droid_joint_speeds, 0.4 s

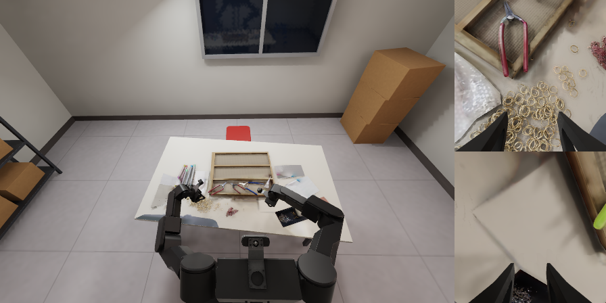R joints -61 33 81 -78 -64 11 77, 477 -173 54, 2 0 -100, 84 -54 2, 31. L joints 37 -34 -15 61 56 -59 -73, 516 282 97, 26 -55 -79, -83 -55 11, 50. Camera -122 73 1216, 68 3 -74, 1 -100 -3

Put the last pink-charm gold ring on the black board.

[-0.01, -0.69, 0.00, 0.31, -0.06, -1.30, 0.12, 0.67, 0.00, 0.00, 0.00, 0.00, 0.00, 0.00, 0.00, 0.50]
